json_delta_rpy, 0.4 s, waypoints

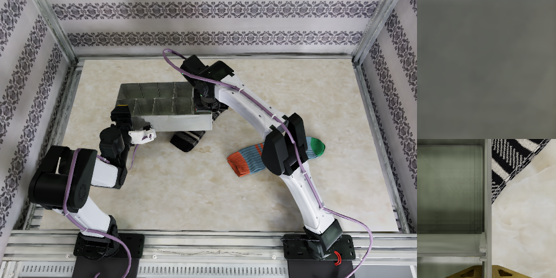R 413 8 136, 35 -1 -94, 2 -100 2, 3. L 386 283 114, 98 1 -22, -22 -1 -98, 76. Camera -176 -5 966, 49 2 -87, 1 -100 -2

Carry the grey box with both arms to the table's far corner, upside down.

{"right": {"position": {"x": 0.2, "y": -2.7, "z": -0.4}, "rotation": {"roll": 0.5, "pitch": 0.7, "yaw": -1.1}, "grip": 0.00}, "left": {"position": {"x": 1.0, "y": -1.4, "z": 5.5}, "rotation": {"roll": 1.5, "pitch": -1.2, "yaw": -0.8}, "grip": 0.69}}
